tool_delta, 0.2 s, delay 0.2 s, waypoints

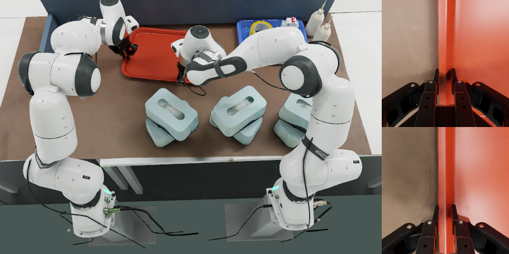R -56 1157 793, -26 96 5, 13 -1 99, 19. L -312 1158 929, -1 100 2, 99 1 -12, 20. Camera 1175, 0 90 43, 100 0 0

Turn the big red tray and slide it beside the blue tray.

R421506477504500489482 L474573499500497491480
